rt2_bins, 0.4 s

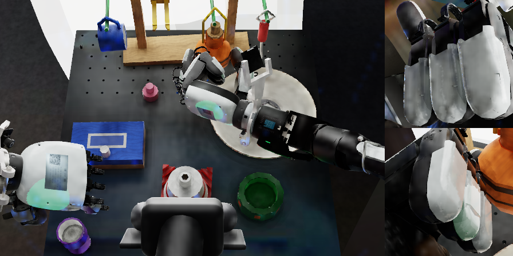R 570 -31 108, 97 3 -25, 2 -100 -2, 61, tips 19 111 78, 23 26 87, 22 75 6, 41 72 -3, 58 70 -12. L 275 201 106, -34 -6 -94, 17 -99 0, 58, tips 25 -112 80, 29 -32 88, 13 -78 8, 31 -76 -3, 47 -74 -13. Camera 3 0 859, 48 1 -87, 0 -100 -1

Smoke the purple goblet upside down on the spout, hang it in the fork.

0 134 129 123 128 128 128 133 128 128 128 128 128 128 128 128 128 128 128 128 128 128 128 128 128 128 128 128 128 80 128 128 128 128 128 128 128 128 128 128 128 128 128 128 128
